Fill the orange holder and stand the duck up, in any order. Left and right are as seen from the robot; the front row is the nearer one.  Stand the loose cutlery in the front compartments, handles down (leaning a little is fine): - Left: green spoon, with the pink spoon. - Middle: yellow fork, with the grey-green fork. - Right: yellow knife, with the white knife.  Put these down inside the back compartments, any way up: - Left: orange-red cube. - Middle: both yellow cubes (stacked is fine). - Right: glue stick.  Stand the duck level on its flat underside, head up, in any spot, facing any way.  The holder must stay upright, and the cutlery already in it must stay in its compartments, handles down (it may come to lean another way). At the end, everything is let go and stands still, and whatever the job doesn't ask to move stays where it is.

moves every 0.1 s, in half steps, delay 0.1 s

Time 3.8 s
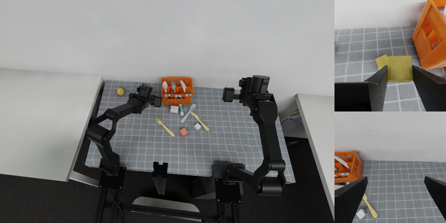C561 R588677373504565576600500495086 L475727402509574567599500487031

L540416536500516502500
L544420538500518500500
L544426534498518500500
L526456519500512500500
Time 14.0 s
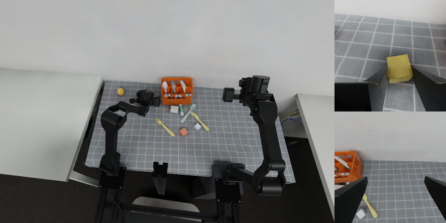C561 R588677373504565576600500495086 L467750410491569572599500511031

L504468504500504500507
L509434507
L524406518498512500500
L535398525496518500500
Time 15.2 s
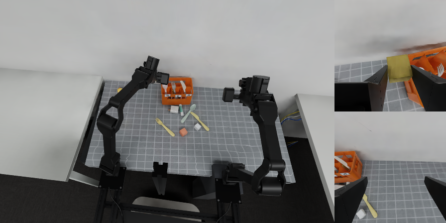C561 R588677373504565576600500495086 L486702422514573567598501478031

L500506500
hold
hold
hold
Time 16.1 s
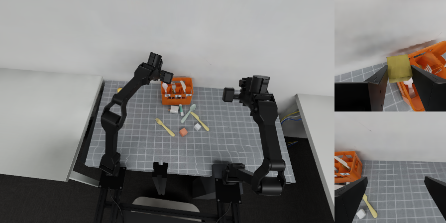C561 R588677373504565576600500495086 L498705425530574561590500455031

L604516511508572497500
L593514505510566495500
L572512501510554495500
L546506499508534497500
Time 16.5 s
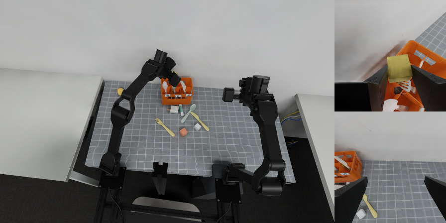C561 R588677373504565576600500495086 L518708427557570544561500421031

L520502498504514498500
hold
hold
hold
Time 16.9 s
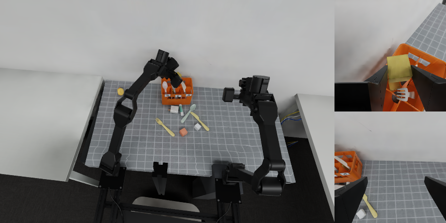C561 R588677373504565576600500495086 L520709426560568541556501417031

hold
L500510500
L500524500
L498532502
L500532502
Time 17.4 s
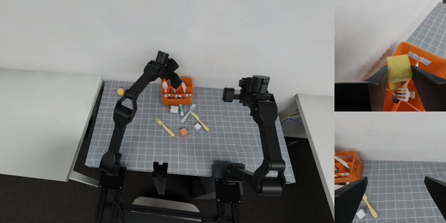C561 R588677373504565576600500495086 L520712426560568541556501417031

L500528502
L500518500
L500518500
L500524502
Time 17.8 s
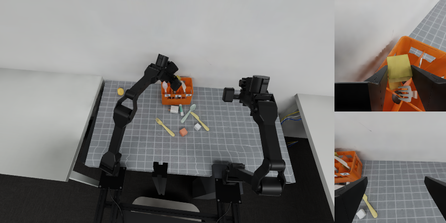C561 R588677373504565576600500495086 L520717426560568541556501417031

L500530502
L500532502
L498532502
L498520500
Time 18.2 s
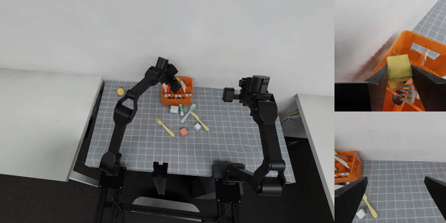C561 R588677373504565576600500495086 L520723426560568541556501417031

L500510500
L500508500
L500504500498500500514
L500502500498500500514
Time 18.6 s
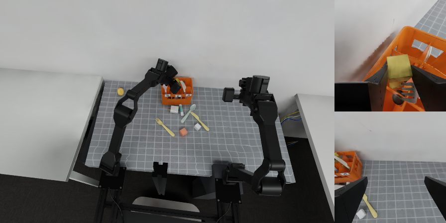C561 R588677373504565576600500495086 L520724426560568541556501417036

L500500502500500500508
hold
hold
hold
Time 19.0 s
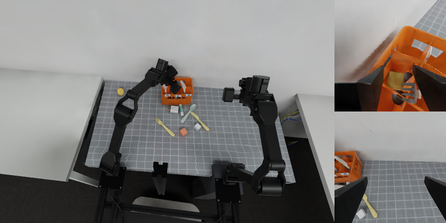C561 R588677373504565576600500495086 L520724426560568541556501417043

hold
L500470498
L500432498
L515414472500500502521
L532416444496500502521
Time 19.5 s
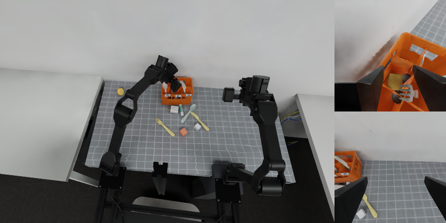C561 R588677373504565576600500495086 L520714425560569541556500417054

L543428427494502505510
L541434425
L522462456
L507488485
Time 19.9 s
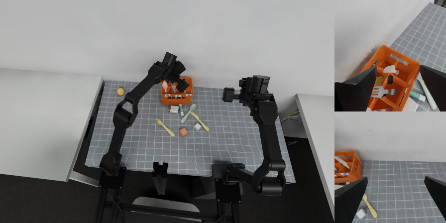C561 R588677373504565576600500495086 L529701412559571539555500416064

hold
hold
hold
hold
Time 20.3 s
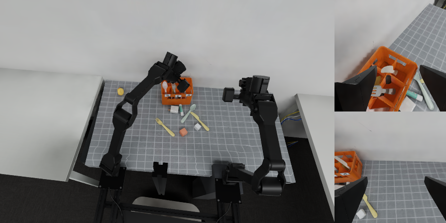C561 R588677373504565576600500495086 L528702412559571539555500417064

hold
L504502496
L511510487498500500500
L518522476496500502500
L524532463
L529542451496500502500
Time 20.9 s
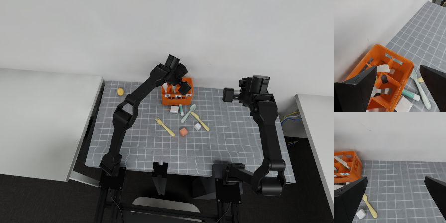C561 R588677373504565576600500495086 L531706408558573537555499416064

L530552441496500502500
L529558429496500504500
L526562421496500504500
L521568411
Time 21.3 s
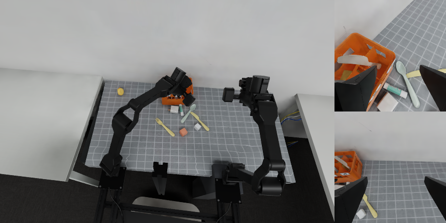C561 R588677373504565576600500495086 L537717394556575536554499416064

L512568404496500504500
L504568401
L494566404498500504500
L486562405
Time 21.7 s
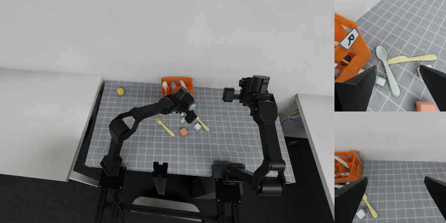C561 R588677373504565576600500495086 L538731374554577534554499416064

L481556411498500504500
L478550420
L475542432
L474536444
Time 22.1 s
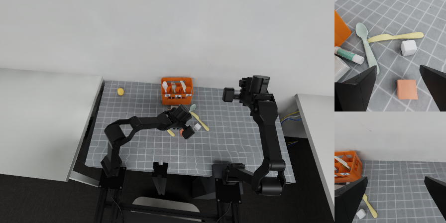C561 R588677373504565576600500495086 L534741357553578533553500415064

L482522460
L486514477
L495504492
hold
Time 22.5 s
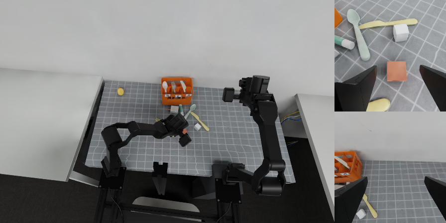C561 R588677373504565576600500495086 L531744352553578534553500415064

hold
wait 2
L500512500500500502500
L500524500
L500530500
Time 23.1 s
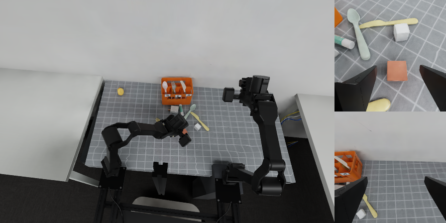C561 R588677373504565576600500495086 L531746352552578534554501416064

L500532498
L498522498
L498512498500500500485
L500508500500500500485
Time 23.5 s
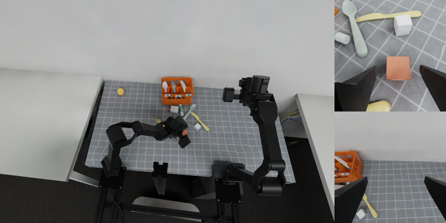C561 R588677373504565576600500495086 L531750352552578534554501416053

L500506500500500500473
L500504500500500500482
L500500500500500500487
hold
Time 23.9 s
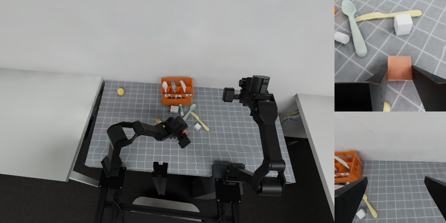C561 R588677373504565576600500495086 L531750352553578534554501416030

hold
hold
L500466504500498500506
L501430510500496500500
L504400524500492500500
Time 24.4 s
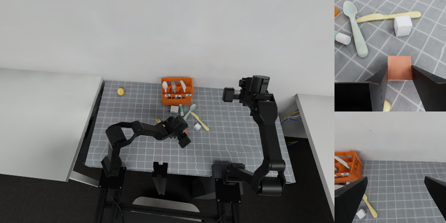C561 R588677373504565576600500495086 L531744353552578534555501416030

L504390536500488500500
L504386540500486500500
L502388540500486500500
L502390540500488498500
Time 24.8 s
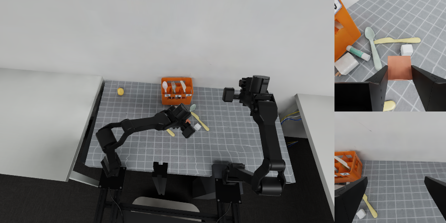C561 R588677373504565576600500495086 L533723361548578539562501421030

L500394538500488498500
L500436522500492500500
L501478506
hold
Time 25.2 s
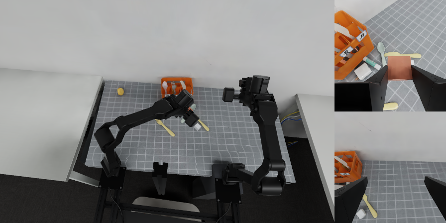C561 R588677373504565576600500495086 L533709366547578542566501425030

hold
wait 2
L499500510500496500500
L492496541500486500500
L486492582500472498500
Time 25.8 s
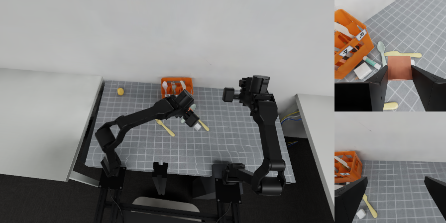C561 R588677373504565576600500495086 L532709368545578543569501427030

L476488617500458498500
L462490641500448498500
L444490655500442496500
L428496658502440496500
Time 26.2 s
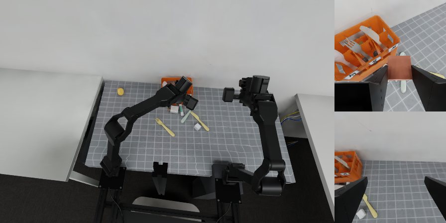C561 R588677373504565576600500495086 L524707395529578556589500454030

L419500649502442496500
L413502634504446496500
L415506611504454498500
L428506582504464498500
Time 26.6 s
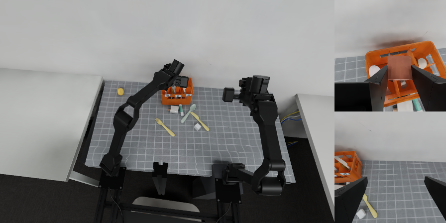C561 R588677373504565576600500495086 L506708422508576565600498490030

L457504547502478498500
L484502518500490500500
L498500504
hold
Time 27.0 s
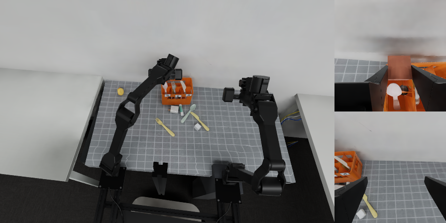C561 R588677373504565576600500495086 L501708428501575566600498500030

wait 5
L500512500498500500500
L502524500494500503500
L500532502492500503500
L500532502492500503500
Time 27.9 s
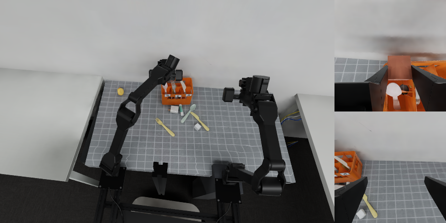C561 R588677373504565576600500495086 L501713428500577564600500500030

L500520500
L500518500
L500524500
L500532502
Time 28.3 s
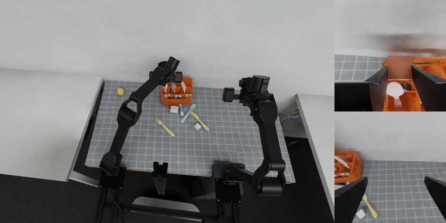C561 R588677373504565576600500495086 L501718428500578562600500500030

L500532502
L500526502
L500520500
L502512498
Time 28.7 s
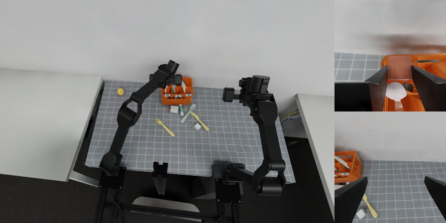C561 R588677373504565576600500495086 L501722428500578562600500500030

L500508500500502500514
L500502500500502500513
L500500500500500500508
hold
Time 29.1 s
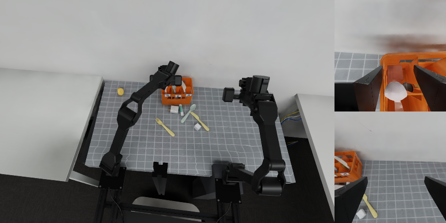C561 R588677373504565576600500495086 L501723428500578562600500500041

hold
hold
hold
L500464498500502502500
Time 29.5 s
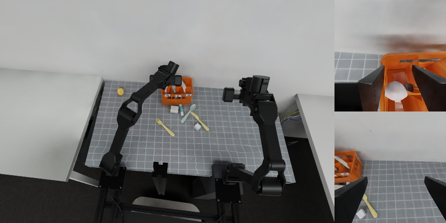C561 R588677373504565576600500495086 L501723428500578562600500500041

L502430496500506504500
L507428489503518512484
L516452482504528520484
L520474478504534524493
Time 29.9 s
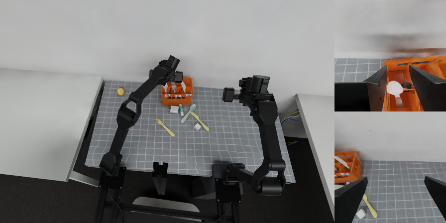C561 R588677373504565576600500495086 L503711427501577563599507489017

L520480478504534524507
L518480480504532522500
L518480480502532522500
L518480480502534522500
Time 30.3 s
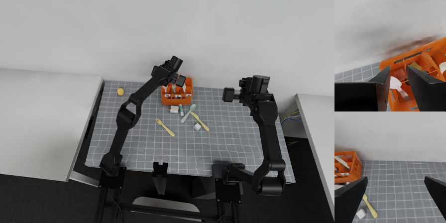C561 R588677373504565576600500495086 L507707423504577564592522468024

L520478480504534524500
L518480480506534523500
L518480480506534523500
L516480478506532523500
